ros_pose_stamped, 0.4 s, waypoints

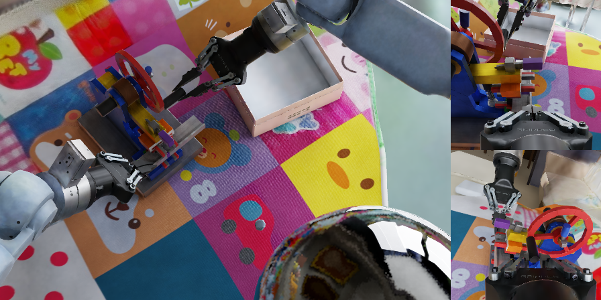R 528 -37 162, 2 87 -50, 94 15 29, 18. L 445 52 101, 22 -67 -71, -95 -32 1, 3. Camera 33 93 1113, 35 -15 -92, -40 -92 0
right_pose: {position: {x: 0.5278, y: -0.0374, z: 0.1621}, orientation: {x: -0.505, y: -0.703, z: -0.413, w: 0.284}}
right_gripper: {position: 0.0180}
left_pose: {position: {x: 0.4449, y: 0.0525, z: 0.1009}, orientation: {x: 0.751, y: -0.538, z: 0.309, w: 0.227}}
left_gripper: {position: 0.0029}

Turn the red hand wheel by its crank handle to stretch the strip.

right_pose: {position: {x: 0.5278, y: -0.0374, z: 0.1621}, orientation: {x: -0.505, y: -0.702, z: -0.413, w: 0.284}}
right_gripper: {position: 0.0000}
left_pose: {position: {x: 0.4548, y: 0.0539, z: 0.0985}, orientation: {x: 0.751, y: -0.538, z: 0.310, w: 0.227}}
left_gripper: {position: 0.0000}
